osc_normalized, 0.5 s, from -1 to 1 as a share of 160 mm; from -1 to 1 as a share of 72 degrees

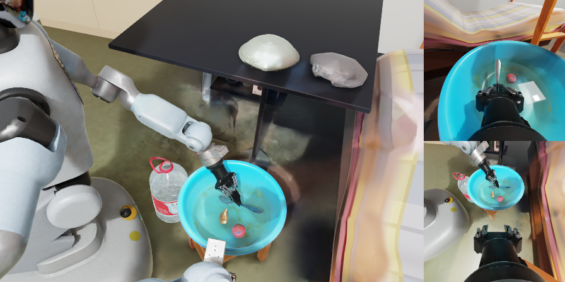R 274 -431 465, 28 34 -90, 76 -65 -1, 60. L 504 -197 321, 23 -64 -73, -94 -35 1, 8. Camera 95 -718 1339, 33 60 -72, 88 -48 1

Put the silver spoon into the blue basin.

[0.000, 0.000, 0.000, 0.000, 0.000, 0.000, -0.16, 0.005, -0.006, -0.021, 0.000, -0.004, 0.003, 0.38]
